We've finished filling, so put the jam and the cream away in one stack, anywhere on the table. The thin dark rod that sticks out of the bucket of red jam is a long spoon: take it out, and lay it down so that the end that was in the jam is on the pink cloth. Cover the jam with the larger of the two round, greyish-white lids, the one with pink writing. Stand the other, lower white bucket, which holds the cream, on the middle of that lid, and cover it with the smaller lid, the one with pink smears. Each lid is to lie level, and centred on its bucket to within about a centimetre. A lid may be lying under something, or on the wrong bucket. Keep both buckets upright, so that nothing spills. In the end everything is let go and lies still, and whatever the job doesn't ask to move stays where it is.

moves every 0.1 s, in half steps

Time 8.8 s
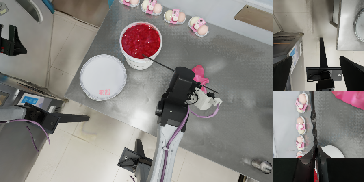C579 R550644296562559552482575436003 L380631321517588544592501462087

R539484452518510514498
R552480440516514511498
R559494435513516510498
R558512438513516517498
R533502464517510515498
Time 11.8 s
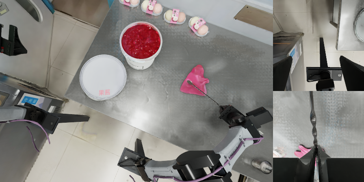C579 R612689266533589530441545432003 L380631321517588544592501462087

R569508510505502504498
R580514512505502504498
R563512507507504502498
R550512509507504500498
R541504514509504498498
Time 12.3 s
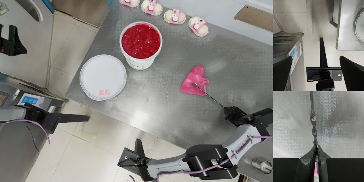C579 R622697265528592527440538430003 L380631321517588544592501462087

R539504515509504498498
R534506512510504500498
R529500511509506498498
R524496512510506497498
R521494514509506496498
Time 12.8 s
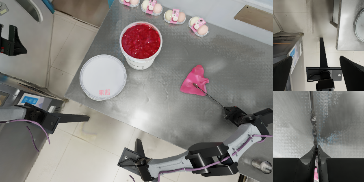C579 R625701265526593527439537430003 L380631321517588544592501462087

R523498513509506496498
R523504513508506497498
R521510511508506497498
R522510509506506495498
R522506509506508495498
